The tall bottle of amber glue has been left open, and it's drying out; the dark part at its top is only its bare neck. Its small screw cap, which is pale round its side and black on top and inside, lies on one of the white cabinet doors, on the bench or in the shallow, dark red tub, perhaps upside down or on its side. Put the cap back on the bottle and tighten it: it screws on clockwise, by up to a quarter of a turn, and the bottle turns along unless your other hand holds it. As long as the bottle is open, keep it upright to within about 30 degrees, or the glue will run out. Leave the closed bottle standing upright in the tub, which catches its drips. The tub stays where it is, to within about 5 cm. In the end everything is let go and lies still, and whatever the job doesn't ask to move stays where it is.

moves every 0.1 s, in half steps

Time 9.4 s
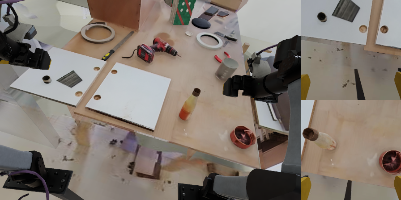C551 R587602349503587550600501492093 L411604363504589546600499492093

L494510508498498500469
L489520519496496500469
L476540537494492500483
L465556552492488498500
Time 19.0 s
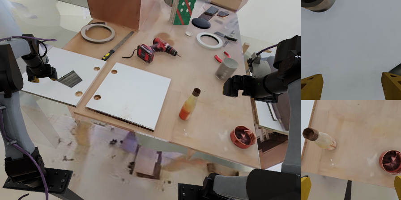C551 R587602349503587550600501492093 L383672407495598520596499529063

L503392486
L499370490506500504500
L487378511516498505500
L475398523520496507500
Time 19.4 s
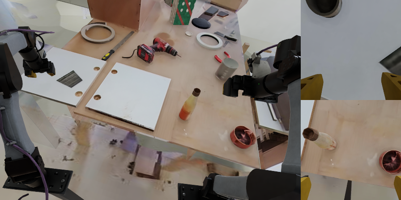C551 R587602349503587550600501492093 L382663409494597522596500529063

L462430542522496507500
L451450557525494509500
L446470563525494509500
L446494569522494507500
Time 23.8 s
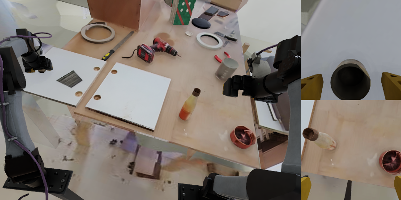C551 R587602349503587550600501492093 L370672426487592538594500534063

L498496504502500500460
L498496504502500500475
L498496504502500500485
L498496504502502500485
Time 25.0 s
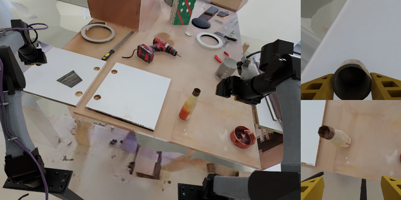C551 R577609350490588546598517489062 L369663428486590541594499534036

R429502518508508536500 L548432459501504488490
R431500518506510538500 L566422456511506481490
R431496520504510538500 L580420457521506479490
R429498518504508538500 L588430459523506477490
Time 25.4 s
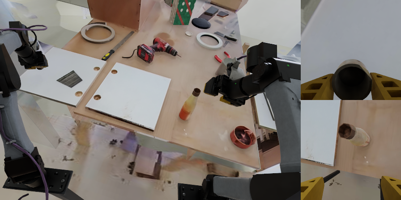C551 R566612353477586545593533485062 L375661419493592539594493534036

R425500518500508538500 L595430472531508476490
R425502518498508540500 L599430484537508474490
R425500520496508538500 L597434482537508474490
R425504520494508538500 L597430484539508474490
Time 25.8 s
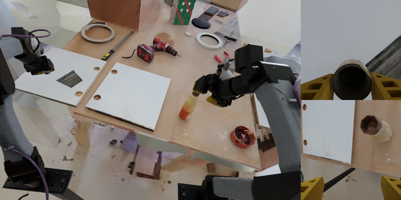C551 R556614354465583544586547481062 L388659411504589546593479531036

R423508523490508539500 L597428486541508474490
R427512522488506539500 L595430484539510474490
R425512524486506537500 L595428484539510474490
R425510524484506537500 L597430482538510472490
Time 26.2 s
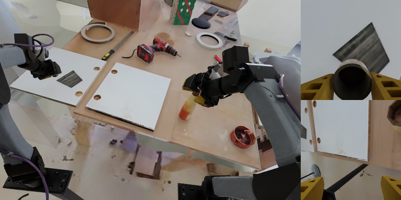C551 R546617356453579539577558474062 L400657406515582555590466527036

R425508522484504537500 L595432480539510474490
R425510520482504537500 L597432478538510472490
R425512518480504535500 L597432478538510472490
R427510518482502533500 L593432478538508472490
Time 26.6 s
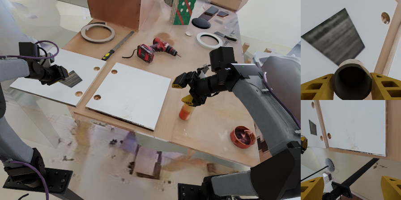C551 R536620359442575532567566466062 L412655399525574563586453521036

R425510518480502533500 L595432476538510472490
R425510516476502533500 L595432474538510472490
R427508516476500531500 L591432475536510472490
R427510514474500532500 L593432472538510470490
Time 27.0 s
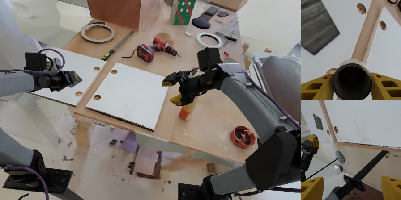C551 R527623361435571525559569458062 L423653394533565568581443515036

R425506516474500532500 L593432472538508470490
R427502514476500529500 L590434471538508470490
R425500514474498530500 L590430471538508470490
R425496516474498530500 L588428471540508470490
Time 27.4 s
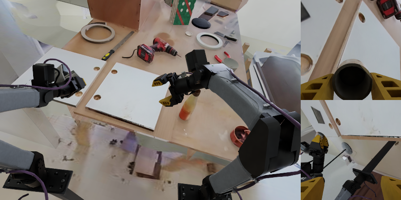C551 R516628362426566514550568446062 L438652387544552573572431506036

R429492518476498527500 L583428473538506472490
R427488518476496527500 L578428471538504472490
R425486518474496528500 L576426471540502470490
R427488518473496526500 L572428472540502470490
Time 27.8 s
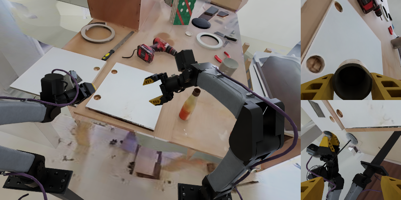C551 R507631365420560505544564436062 L451650380553539575563423496036

R427492514471494524500 L572426472540500470490
R427492512469494524500 L572422472540498468490
R431490512469494522500 L568428472538498468490
R436490510471494520500 L557436475534496470490
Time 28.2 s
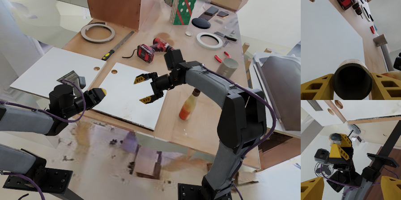C551 R498633367416555496540557429062 L463647374559526576555418485036

R444490507475494518500 L545440479530494472490
R452488505479494515500 L537438482531494474490
R458488502481494515500 L529440484529494476490
R464488502483494513500 L521446487525496479490
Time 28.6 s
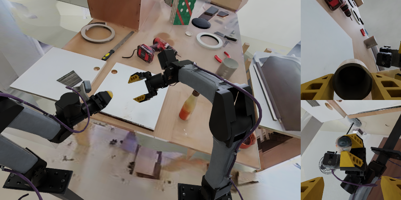C551 R492634368414549489538551423062 L471645370561514578548415478036

R470488502487494511500 L515450489521496481490
R472488502489494511500 L513452489519496483490
R474490500488494509500 L513458487517498485490
R476492497488494509500 L513462485515500485490
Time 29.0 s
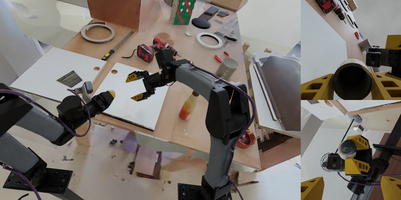C551 R490634369413547487538549421062 L473643370561508579544414475036

R476492497488494509500 L513466485515500485490
R476492495488494507500 L513466485513500487490
R480492495490496507500 L509466487513500489490
R484490495492496506500 L503464490511498489490
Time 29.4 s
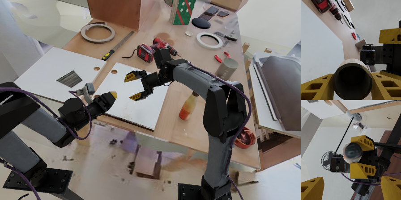C551 R488635369412546485538547420062 L475642368561504579542413473036

R488492495492496506500 L500468492510498491490
R488492495494496506500 L502474492508500492490
R488492495494496506500 L502476492508500494490
R488492497496496506500 L502474492508500494490
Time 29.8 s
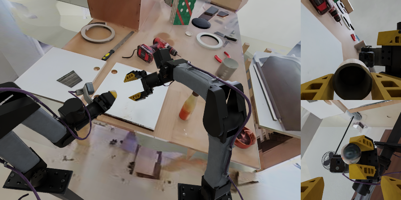C551 R487634369412545485538546419062 L475641369560503580541413472036

R490492497496496506500 L502476492508500494490
R490494497496496504500 L502476492508500494490
R490494497496496504500 L502476492508502494490
R490494497496496504500 L501476490508502494490
R490494497496496504500 L503476490508502494490
R490492495496496504500 L503476490508502494490
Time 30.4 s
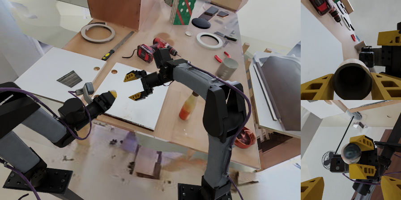C551 R487634369412545485538546420062 L475641369560503580541413473036

R490494495496496504500 L501476490508502494490
R492496494496496504500 L501476490508502494490
R494496496 L503476490508502494490
R496498498 L503476490508502494490
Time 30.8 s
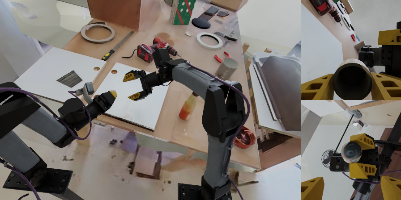C551 R486634369412544483538546420062 L475641369560503580541413472036

R496496498 L503476490508502494490
R498496496 L503476490508502494490
R498496498 L504476492508502494490
R498498496 L502478492508500494490
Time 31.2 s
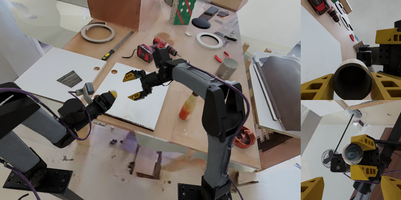C551 R486634369412543483538546420062 L476640368561502579540413471036

R498498496 L500482496506500496490
R498498498 L498486496
R498498496 L498488498
R498498498 L498488498
R498498498 L498488498
R490500495 L498488498
R484504495 L498488498
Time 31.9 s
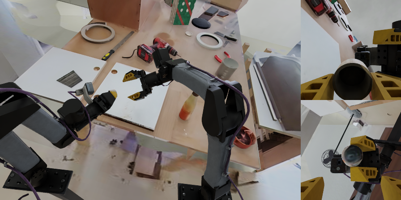C551 R486634369412543483538546420062 L476640368561501579540413471036

R467512492496500502500 L498488498
R455518491496500504500 L500488498
R466520494 L500488498
R468526494 L500490498
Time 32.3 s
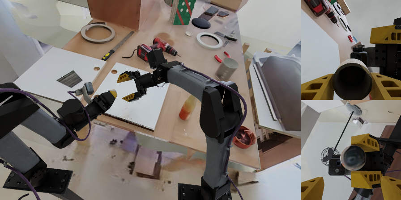C551 R480634367411542482538546420062 L476639368561500579539413470036

R474528500 L500494498
R474528500 L500494498
R474530498 L500494498
R478530499 L500494500
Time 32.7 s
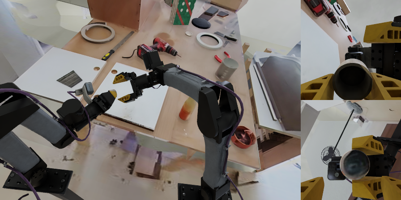C551 R476635366410540481538546420062 L476639368561500579539413470036

R482528501 L500494500
R484528501 L500494500
R490528503 L500494500
R490528501 L500494500
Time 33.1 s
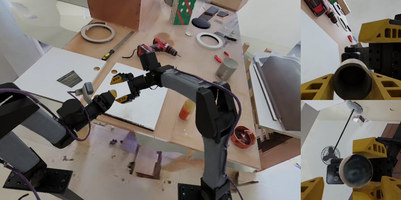C551 R474636366410540481538546420062 L476639368561500579539413470036

R488528501 L500494500
R490528501 L500494500
R494526502 L500494500
R498524504 L500496500
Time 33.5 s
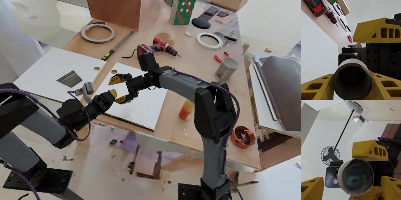C551 R472637365410540481538546420062 L475639368561499579539413470036

R502522504
R502522504
R502522504
R502522504
R502522504
R502522504
R502520504
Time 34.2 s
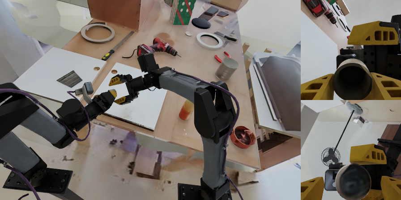C551 R472638366410541481537546419062 L475638368561499579539413469036

R500512502
R500506502
hold
hold
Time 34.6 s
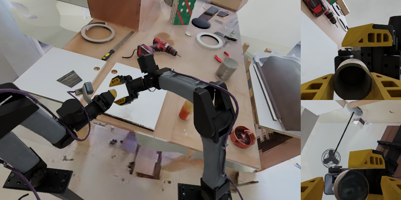C551 R472640366411542482537545419062 L475638368561499579539413469036

hold
hold
R500498498500500500460
R500498498500500500460
R500498498500500500477
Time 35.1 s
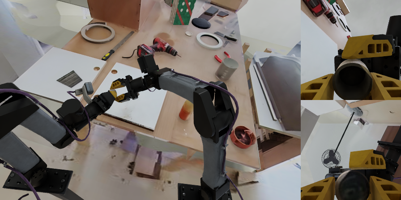C551 R472640366411542483537545419036 L476639368561499579539413469036

R500498498498500500485
R500498498498500500485
R500498498498500500485
L500498500500500500523
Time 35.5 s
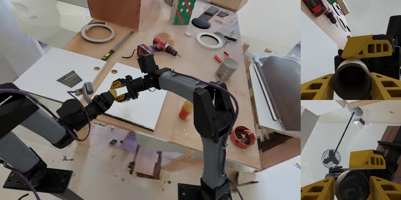C551 R472640366411542483537545419036 L476639368561499579539413469036

L500498500500500500523
L500498500500500500518
hold
hold
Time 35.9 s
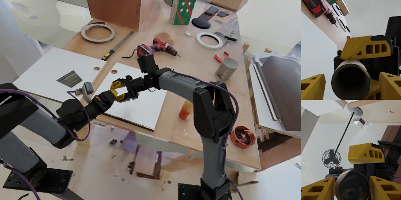C551 R472640366411542483537544418036 L475638368561499579538413469057

hold
L492500494
L481498489
R504500500 L463496476
R506500502 L448502465
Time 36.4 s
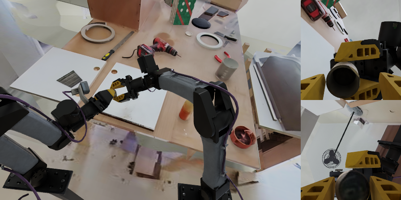C551 R472640366411541482537544418036 L472634365559495580537413467057

R531496508508498502490 L464512470499508510535
R553492517516500501490 L490522475499516516535
R575482516526498500490 L525544488497522524519
R595464516536498500490 L542550494498526530500
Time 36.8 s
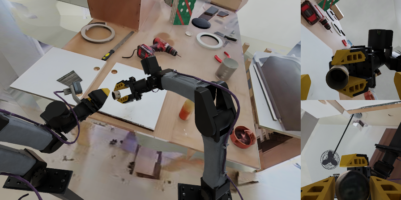C551 R478643368411543484538547420036 L469632363562493578538415463092

R587446511538498502490 L546546497500524528500
R586428503546494501490 L552536503506524526500
R586428499550494501490 L558528507509526523500
R578444497544494499490 L552522507509524521500
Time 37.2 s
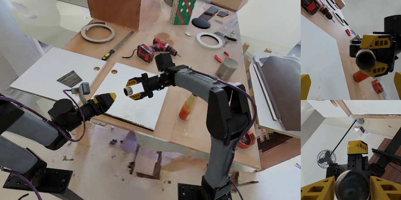C551 R490637370411545491538562431036 L474638364569500573544420459092

R584450499546496495490 L558512505515526519500
R586450499550494493490 L562508502519528519500
R576456496544496493490 L556514501515526517500
R582450495548494491490 L558514501517526517500
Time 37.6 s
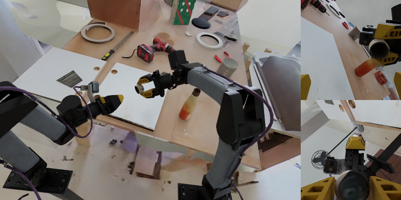C551 R501632371412547499540573444036 L481640365575502566545426451092

R586452493549494489490 L562510500519528517500
R572458492541494490490 L554508501517526515500
R578458489545494487490 L556512501519528515500
R581456487549490487490 L560518500519530517500
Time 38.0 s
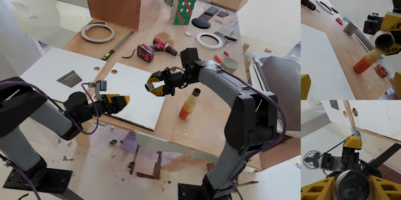C551 R510629372413550505543580458036 L487639366580501560544432442092

R567464488539492488490 L552522499515524515500
R573460488543492485490 L558520497517528515500
R577460483549490483490 L562522498519530517500
R587454481555488479490 L572528504521534517500
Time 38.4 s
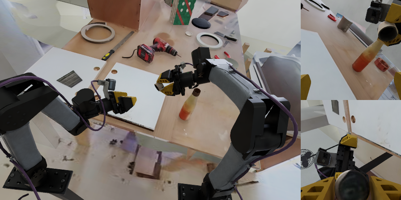C551 R521626372416553513550584477036 L495640368586500551541441430092

R595452480559488476490 L574534502521534519500
R591456475559486475490 L574542498519536521500
R587460473556482473490 L572542496519536521500
R582466469556482469490 L572546496519536521500
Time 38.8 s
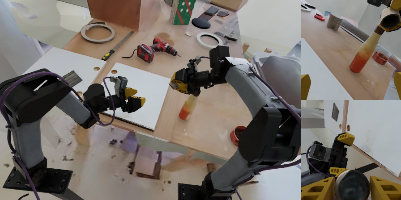C551 R535621371421557523559581501036 L505640370592499538533453418092

R580468467554480467490 L572554496517536521500
R576468465554480465490 L572558496517536521500
R574470462552478465490 L572558496517536521500
R570472462552478463490 L570558494517536521500
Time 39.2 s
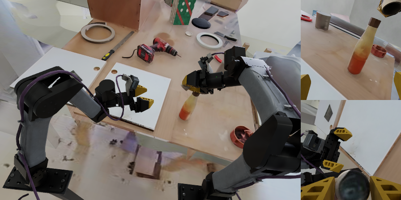C551 R546618369427561532569569524036 L516642372597499525524466409092

R568476458550478461490 L570560494517536519500
R562480456546476461490 L568562494517538519500
R559484454544476459490 L568566494517538517500
R557488453544476457490 L566566492515538517500
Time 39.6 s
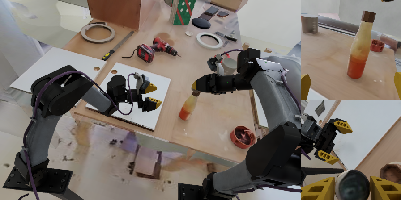C551 R555616365435565539575549544036 L526643374599500512511480403092

R555492449542474457490 L566568490515538515500
R549492447539474456490 L563568488515536515500
R543492451536476458490 L557568489513534513500
R531492456528478466490 L545566487507528514500
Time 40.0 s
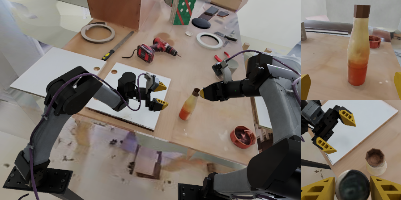C551 R562617360442569544576526559036 L536645375600500498498493400092

R528494462522482471490 L537564488503526514500
R524496465519484475490 L531564488501524514500
R520496465515488477490 L527562490501522512500
R518494467513490479490 L523564489499520512500
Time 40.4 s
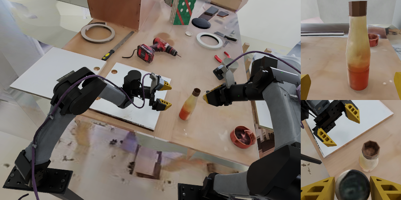C551 R565617357446571545574513566036 L540646376600501491491500400092

R516492469513490481490 L521564487497518512500
R514492473509494485490 L517560487493514512500
R512494473509494485490 L517558487493514512500
R512492471509494485490 L519558489495514512500
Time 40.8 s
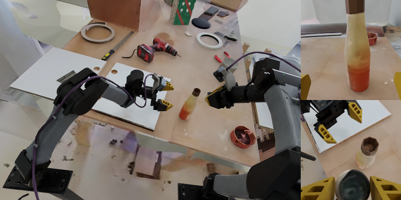C551 R566618356449572546571506570036 L542647376599501487487503401092

R512492471509494487490 L517558491495514512500
R511490475507496490490 L513560489493512512500
R509490479504498494490 L507560488489512513500
R505492482 L505560488489510513500
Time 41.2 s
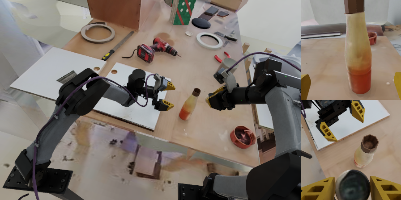C551 R567618355450573547570502571036 L544647376599501485485505401092

R505490482 L505558488489510513500
R505490482 L505556488489508513500
R505490482 L505556490489508513500
R505490482 L505554490489508511500
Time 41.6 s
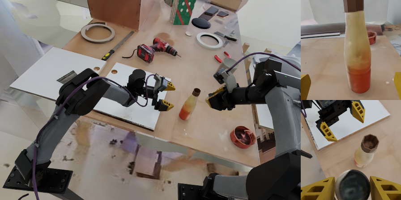C551 R567618354450573547570502572036 L544647376599502485485505401092

R505490482 L505554490489508511500
R505490486 L505554490489508511500
R501492490 L505554490489508511500
R500496496 L505552490489508511500
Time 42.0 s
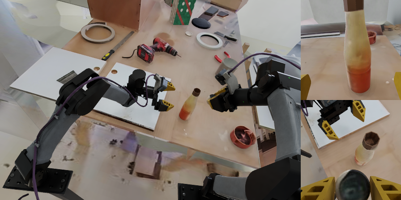C551 R567617352451573547570501571036 L544648376599502485485504401092

L505552490489508511500
L503548490489508511500
L501536490490506509500
L502532492492506508500
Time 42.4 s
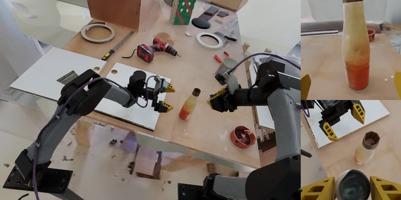C551 R568617352451573547570501571036 L544650376599503484484503401092

L502532492492506508500
L502532492492506506500
L502530492492506506500
L502530494494504506500
L502530494494504506500
L502530494494504506500
L502530494494504506500
L502530494494504506500
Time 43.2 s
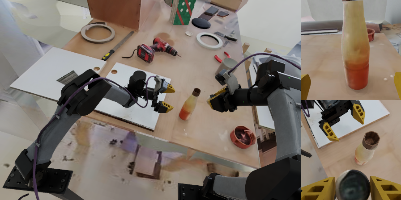C551 R568617352451573547570501571036 L544651375599504483483502401092

L502528494494504506500
L502522494494504504500
L502510496
hold
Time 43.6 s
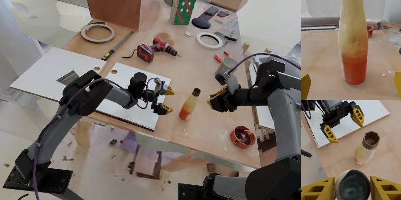C551 R568617352451573547570501571036 L544654375598505482482499402092

hold
hold
hold
hold
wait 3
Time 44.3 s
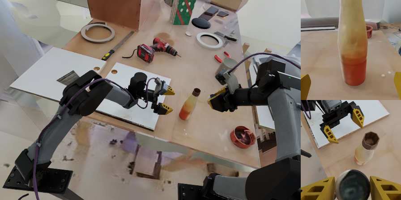C551 R568616352451573548570501571036 L544654375598505481481500402092

hold
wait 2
R502502504 L510504497
R502504508 L518508495
R503508520 L541520488
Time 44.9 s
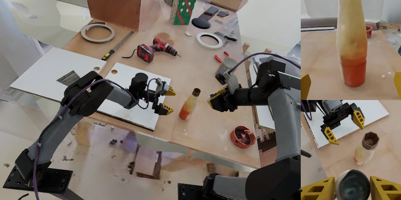C551 R568616352451573548570500571036 L546655374598505480480500402092

R504514530 L559530482
R506518540 L569532486
R507522548 L564530490498494502500
R505520546 L550520501498490502500
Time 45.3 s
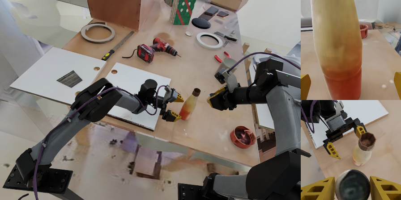C551 R568618355451574547570501571036 L557660368597505476476500403092

R505516544 L539512510498488502500
R504512540 L531506514498488502500
R504512538 L529506514498490502500
R504512536 L525506513498490502500
